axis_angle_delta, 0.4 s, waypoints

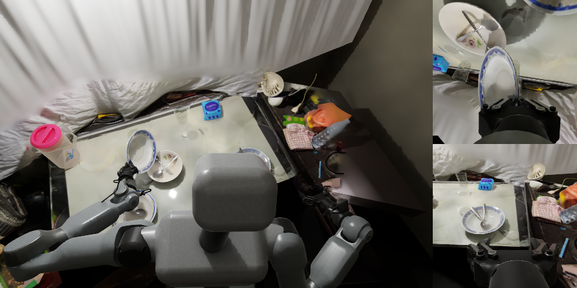R 298 -455 227, 76 29 -58, 37 -93 2, 89. L 453 396 220, 85 18 -49, -29 94 -17, 6. Camera -142 9 1372, 51 -3 -86, -2 -100 3

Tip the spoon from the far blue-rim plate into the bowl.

left position: 0.8 5.8 -3.3; rotation: -0.78 -0.11 0.62 26.8; gripper: 0.0
